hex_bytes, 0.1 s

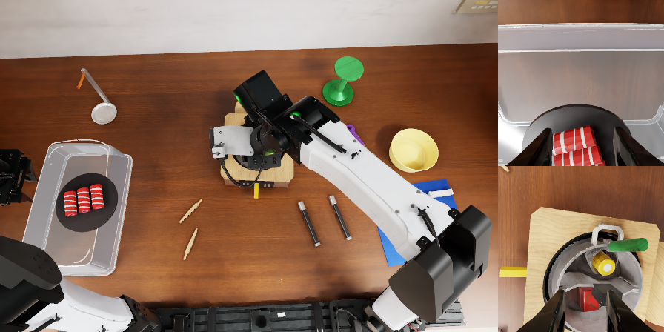R -1 617 285, -31 91 27, -7 -30 95, 29. L -452 615 190, 1 100 1, 1 -1 100, 40. Camera 796, 0 93 36, 100 0 0

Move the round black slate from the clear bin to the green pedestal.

82F7B07D078F87B7919677FF7FE808800800800960
